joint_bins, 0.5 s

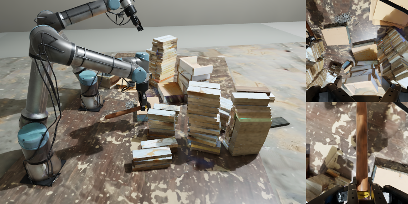R joints 127 -70 96 -111 -98 14, 400 118 122, 1 -16 -99, -40 91 -15, 25. L joints 122 -113 98 -98 -114 23, 327 538 475, 52 -15 -84, -2 98 -19, 87. Camera 613 -978 819, -12 85 -51, 99 14 0

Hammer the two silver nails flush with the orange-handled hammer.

132 132 121 138 129 132 0 128 128 128 128 128 128 253
